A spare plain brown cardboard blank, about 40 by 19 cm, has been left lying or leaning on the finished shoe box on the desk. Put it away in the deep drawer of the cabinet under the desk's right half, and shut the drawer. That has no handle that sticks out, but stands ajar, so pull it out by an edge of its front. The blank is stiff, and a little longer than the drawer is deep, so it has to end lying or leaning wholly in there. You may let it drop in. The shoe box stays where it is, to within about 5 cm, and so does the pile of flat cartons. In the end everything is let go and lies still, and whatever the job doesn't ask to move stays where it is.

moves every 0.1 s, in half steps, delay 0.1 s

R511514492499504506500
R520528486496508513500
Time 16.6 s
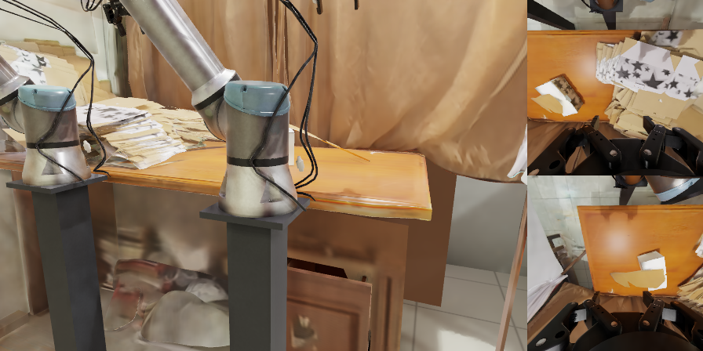C512 R550448491522588543408503540087 L395451559519589541409501541088

R543560469495518525500
R560588455493524538500
R582618439492534551500
R595640426492540561500
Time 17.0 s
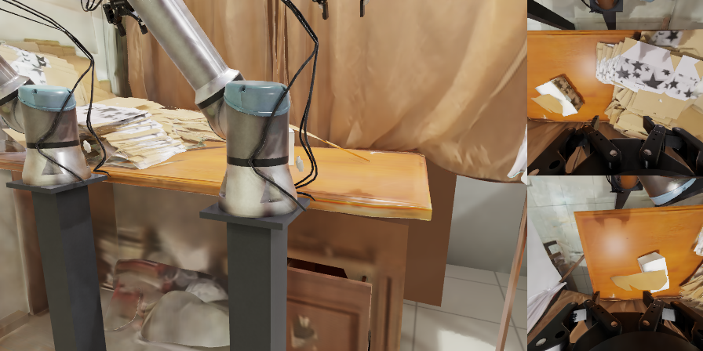C512 R555456487515591540412494547087 L395451559519589541409501541088

R604654416491544567482
R606662410491546569482
R608668405493548569482
R607670403493548569490
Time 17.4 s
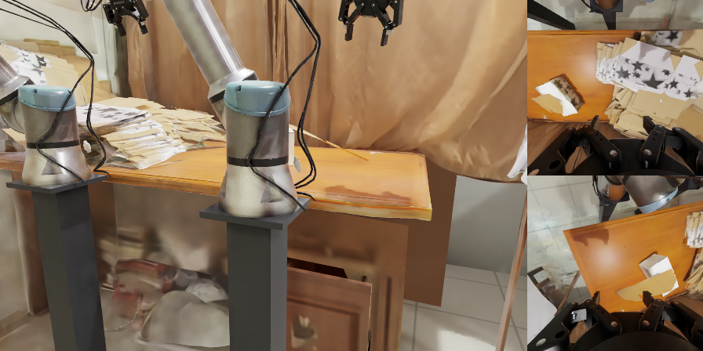C512 R568474477496594535427474562074 L395451559519589541409501541088

R607672401493548569500
R604672400493548567500
R602672398492548565500
R600672397492548565500
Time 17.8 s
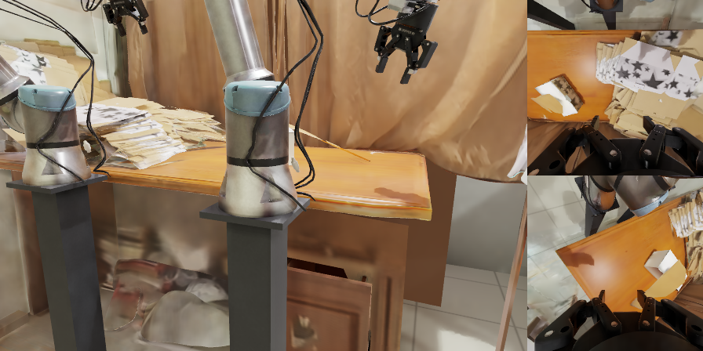C512 R581495466477591535450458576069 L395451559519589541409501541088

R600672397492550561500
R598674397492550561500
R594678398489550559500
R592680398489550559500
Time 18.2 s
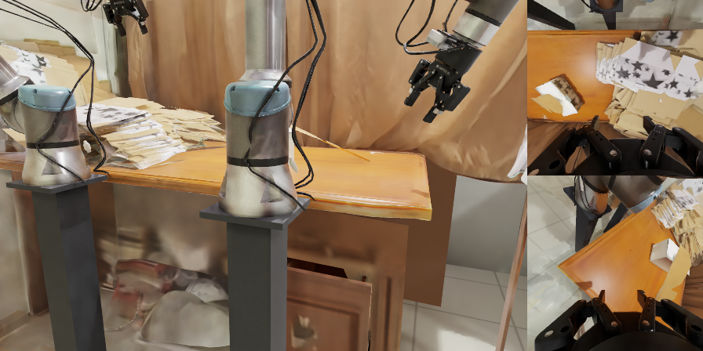C512 R593515454462584539479451585069 L395451559519589541409501541088

R584684400489550559500
R576688401489550559500
R561694406488550562500
R546700411486550564500
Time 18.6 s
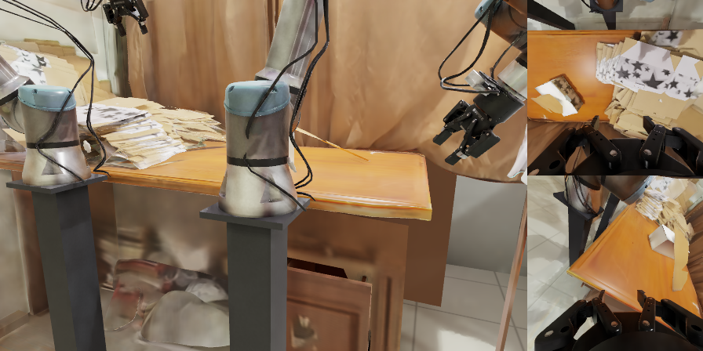C512 R603537442450575544509454588069 L395451559519589541409501541088

R517706423485548568500
R493710434485546570500
R461710449484540573500
R435708462484534573500
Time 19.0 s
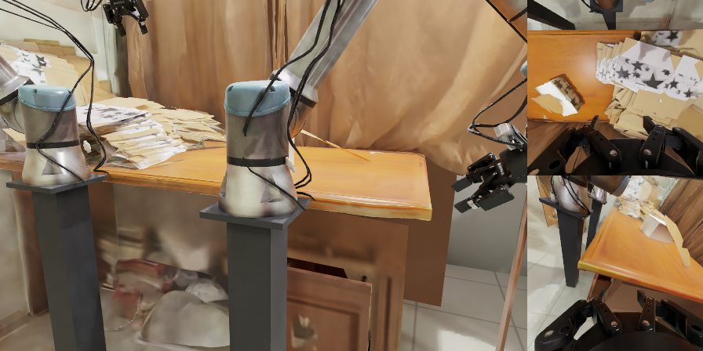C512 R605562433440562551538466586069 L395451559519589541409501541088

R415698472485526570500
R400690481487522568500
R400668487487516560500
R405648492488512553500
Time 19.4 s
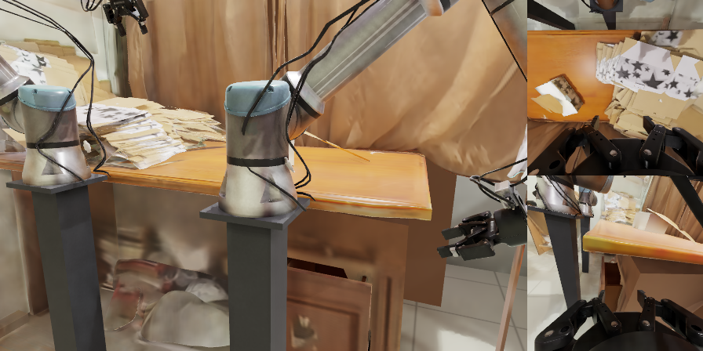C512 R595585430430546555555485582069 L395451559519589541409501541088

R422616495490508541500
R438592498492506532500
R459560498496504521500
R475538499498502513500
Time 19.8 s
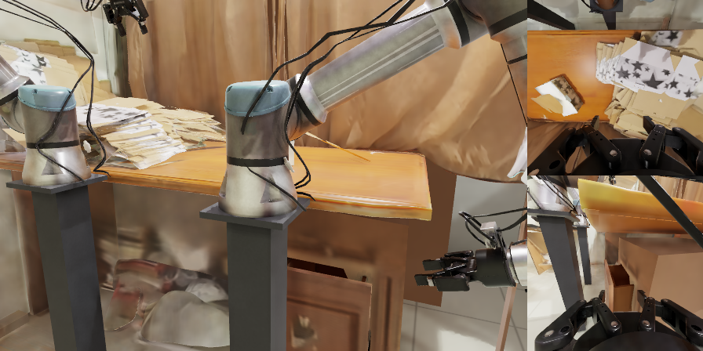C512 R586599429425536556559498581069 L395451559519589541409501541088

R487520498499502506500
R494510499
R498506498
R500504498
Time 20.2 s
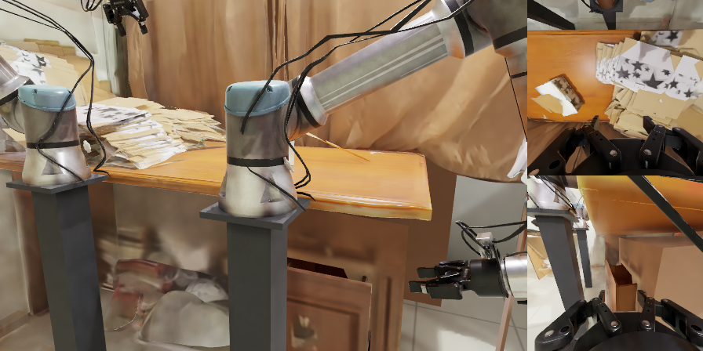C512 R584601429425534556560500580069 L395451559519589541409501541088

hold
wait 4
R484506499
R467514498
R432526497
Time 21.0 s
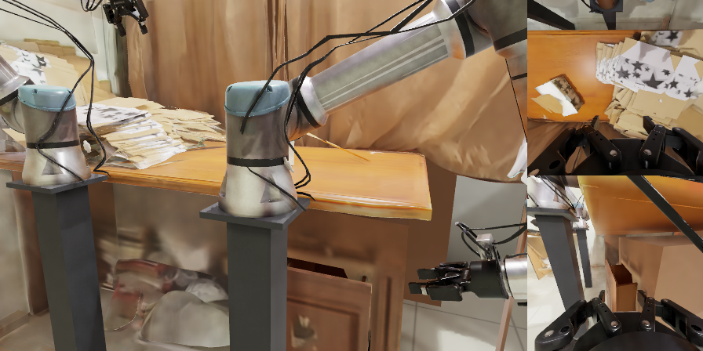C512 R584602429425534556560500580069 L395451559519589541409501541088

R402536499
R381546517
R367552539
R374550554
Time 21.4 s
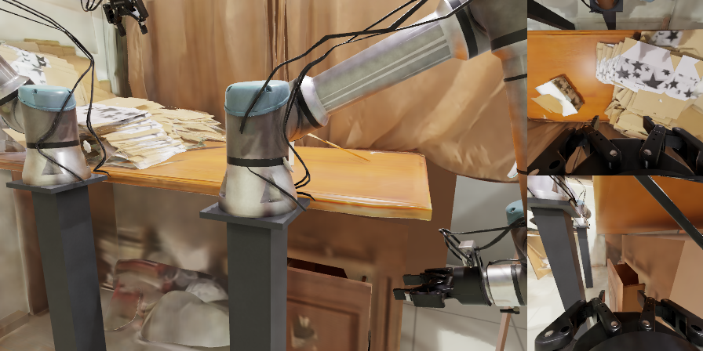C512 R572607430425534556560500580069 L395451559519589541409501541088

R384546564
R407536557
R428528549
R451518532
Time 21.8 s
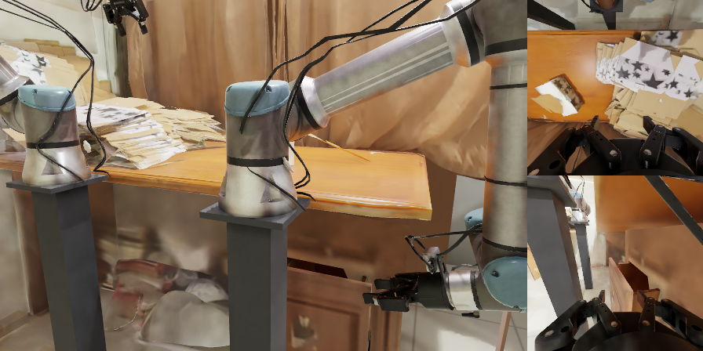C512 R559612436425534556560500580069 L395451559519589541409501541088

R469510520
R480504504
R484500493
R487500484
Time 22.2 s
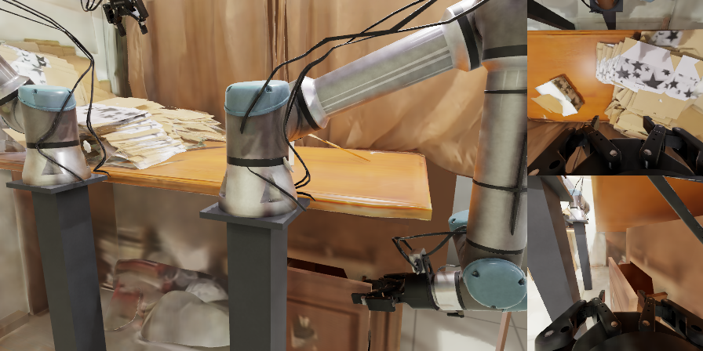C512 R556613438425534556560500580069 L395451559519589541409501541088

R485500476
R481500467
R477498456
R467498435
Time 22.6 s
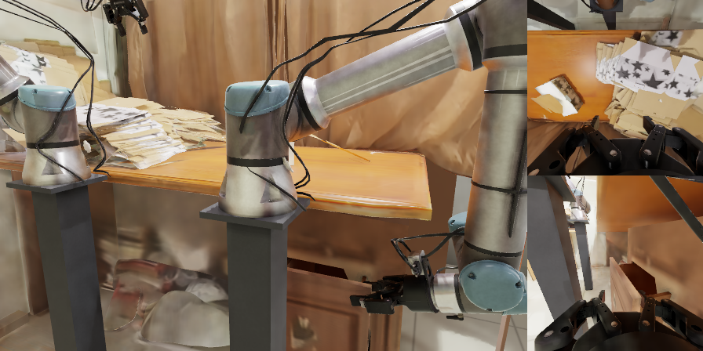C512 R554613436425534556560500580070 L395451559519589541409501541088

R459498416
R455498409
R455498407
R462498422
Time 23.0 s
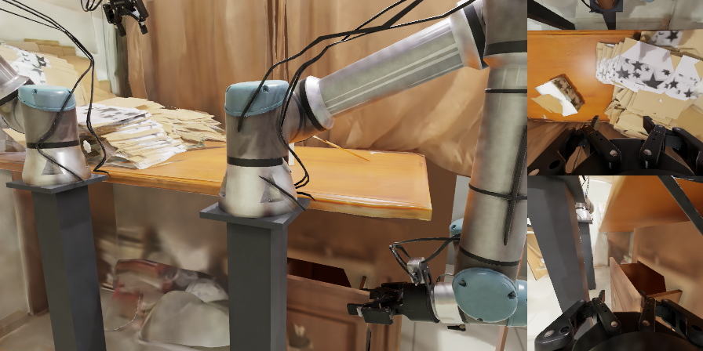C512 R550613425425534556560500580070 L395451559519589541409501541088

R469498437
R477498458
R485498474
R491500487
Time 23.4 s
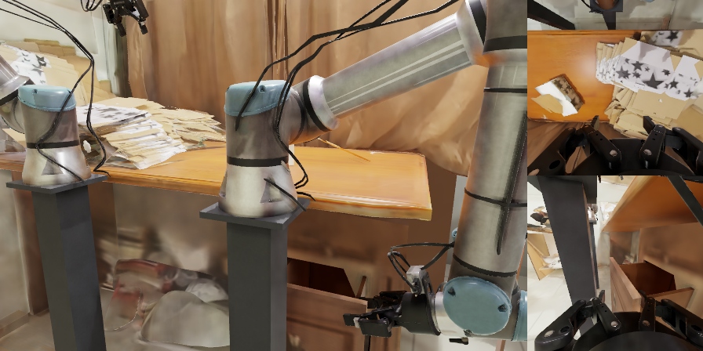C512 R547613418425534556560500580070 L395451559519589541409501541088

R495500495
R496500499
hold
hold
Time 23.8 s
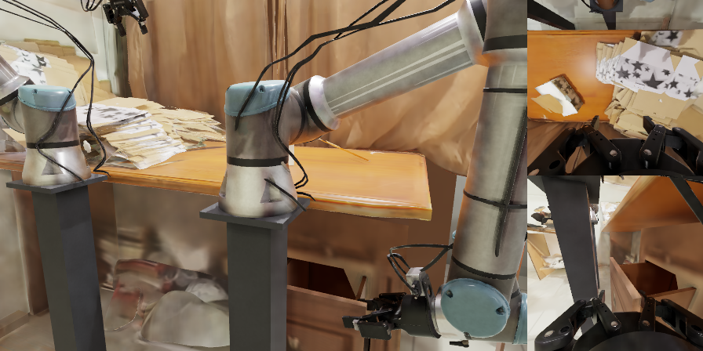C512 R546613417425534556560500580070 L395451559519589541409501541088

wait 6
R519490494
R536482489498500502500
R573462469496498499500
R605444453493498495500
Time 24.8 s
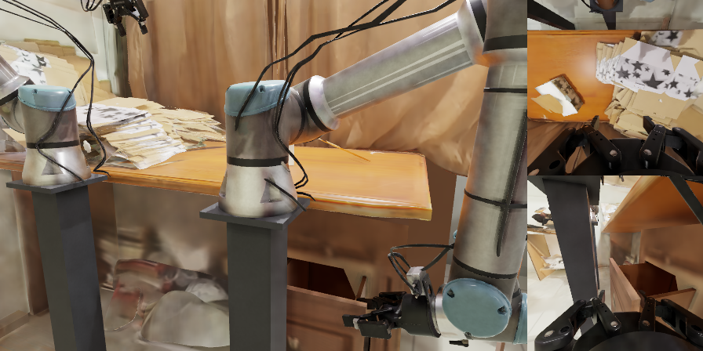C512 R547612417425533556560500580070 L395451559519589541409501541088

R636416455483494485500
R659392460473490477500
R669370479462486465500
R675354496455482458500
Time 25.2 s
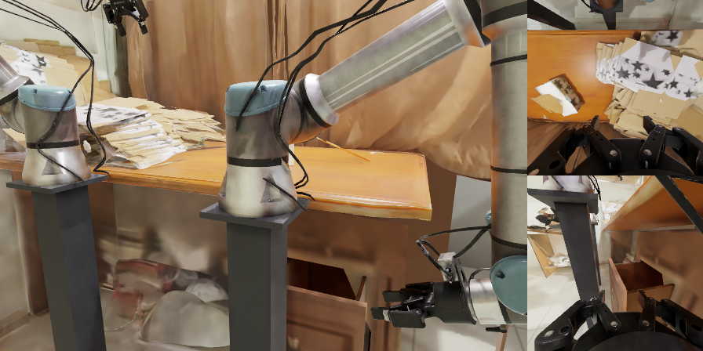C512 R564602412425542551558503582070 L395451559519589541409501541088

R670342515447482449500
R667334528442482444500
R654326545439484441460
R642322557437488437460
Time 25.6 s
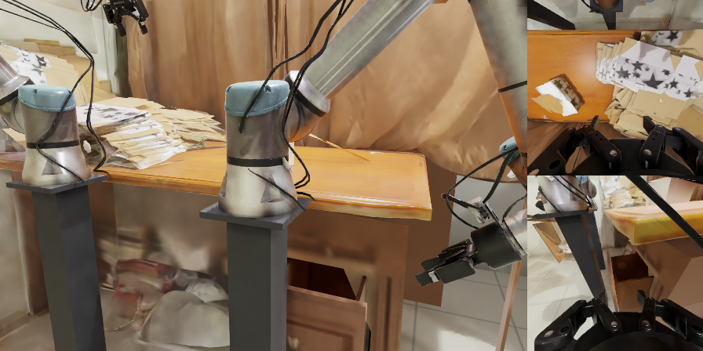C512 R582586413432563536553509584070 L395451559519589541409501541088

R617316577434494434460
R598314593431500430490
R558322617433510428475
R523330634436518425490
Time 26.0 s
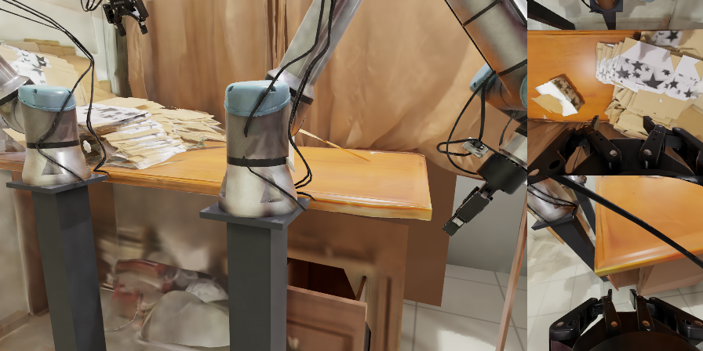C512 R597565421450586513553518583035 L395451559519589541409501541088

R479352653444524423500
R443374666454526421500
R412398674466526421500
R390416677477524423500
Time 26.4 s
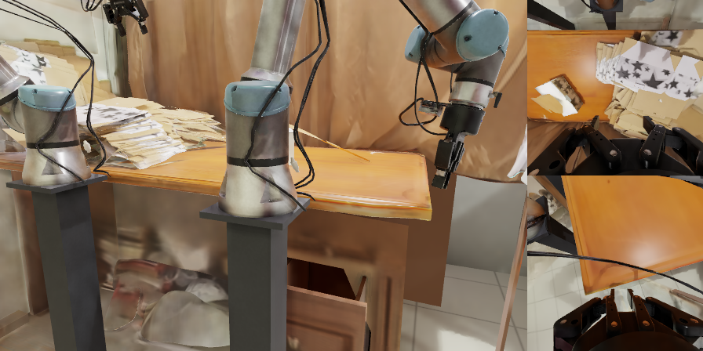C512 R595545442483598490567519572029 L395451559519589541409501541088

R374432676489520423500
R363442674497518425500
R356448669508512427500
R350450666517510429500
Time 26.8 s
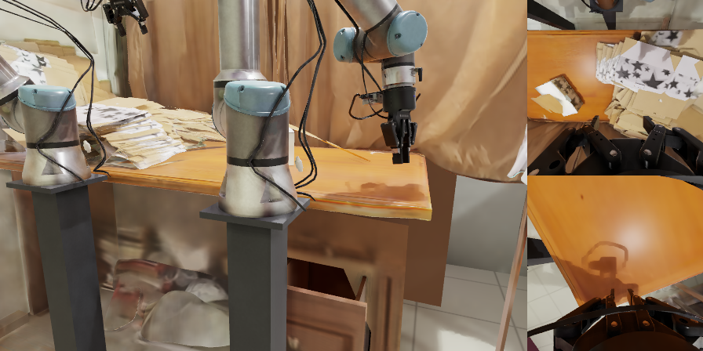C512 R580538463513598485576500565029 L395451559519589541409501541088

R344450661525504432500
R342450658534500434500
R337448653541496439500
R334446649548494444500
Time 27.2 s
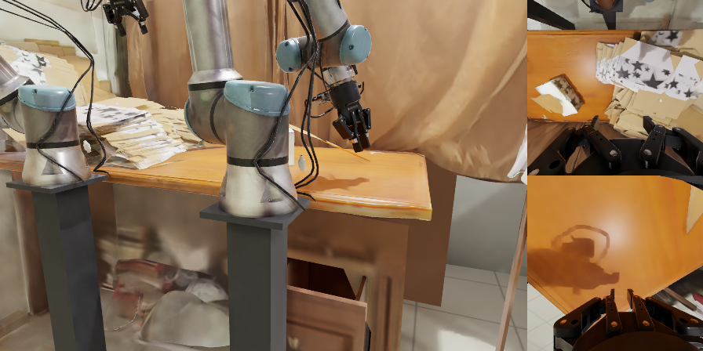C512 R562532483540591494573472563029 L395451559519589541409501541088

R329444646553492449500
R326442643558490454500
R321442637563490459500
R317440636566488464500
